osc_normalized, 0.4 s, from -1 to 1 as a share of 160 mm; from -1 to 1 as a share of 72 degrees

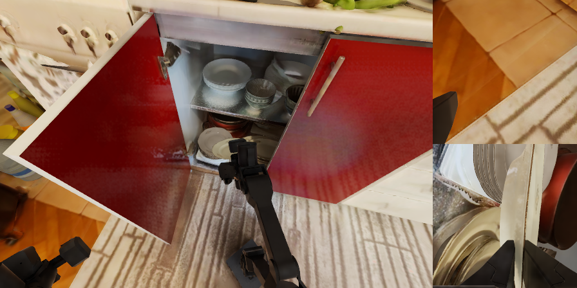R 317 -388 243, 68 -34 -65, 61 -22 76, 3. L 353 232 284, 76 2 -65, 3 -100 0, 86. Camera 61 -107 856, 48 -34 -81, -58 -82 0

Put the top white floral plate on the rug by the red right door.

[-0.448, 0.158, 0.070, 0.056, 0.098, 0.006, 1.00, 0.000, 0.000, 0.000, 0.000, 0.000, 0.000, -1.00]
